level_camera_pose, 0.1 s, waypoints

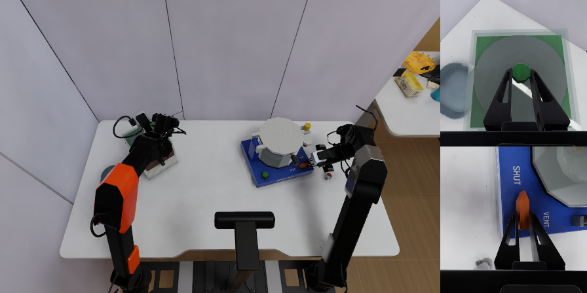R 364 877 470, -60 79 8, -23 -27 94, 14. L -254 762 518, -47 62 63, 80 0 60, 21. Camera 943, 2 85 53, 100 -2 0
R591719368440579508477473594014 L436690379453562563580500560021

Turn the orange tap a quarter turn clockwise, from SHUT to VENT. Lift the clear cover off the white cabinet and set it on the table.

R591719368438577512498482598000 L436691379453563562580500561000
